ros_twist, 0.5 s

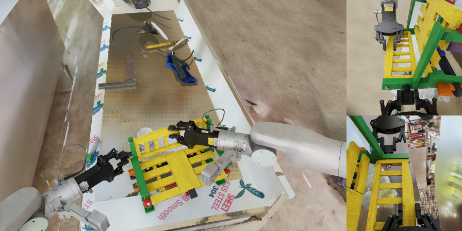R 529 8 179, 45 88 -14, 20 5 98, 23. L 489 168 132, 54 -84 -7, -21 -5 -98, 23. Camera 121 71 694, 68 -10 -73, -15 -99 0

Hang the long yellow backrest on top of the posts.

right_twist: {linear: {x: -0.001, y: 0.000, z: 0.000}, angular: {x: 0.00, y: 0.00, z: 0.00}}
right_gripper: {position: 0.000}
left_twist: {linear: {x: 0.001, y: 0.000, z: 0.006}, angular: {x: -0.13, y: 0.64, z: 0.03}}
left_gripper: {position: 0.000}
